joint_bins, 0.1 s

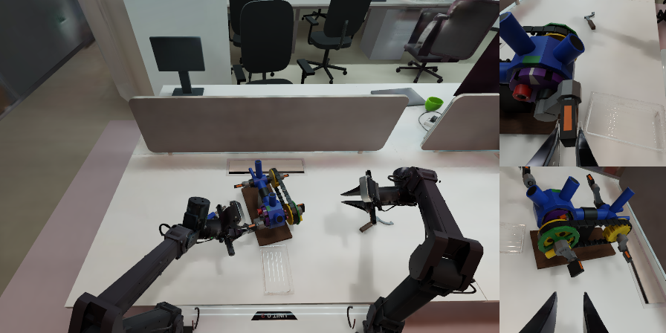R joints -16 95 85 -81 -63 -114, 333 -245 235, 24 86 -45, 94 -10 31, 21. L joints -20 66 42 -14 44 33, 256 74 180, 26 -84 -47, -96 -29 -1, 12. Camera -120 72 890, 67 0 -74, -1 -100 0

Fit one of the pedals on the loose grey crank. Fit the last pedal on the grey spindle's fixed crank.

128 128 128 128 128 128 65 128 128 128 128 128 128 63
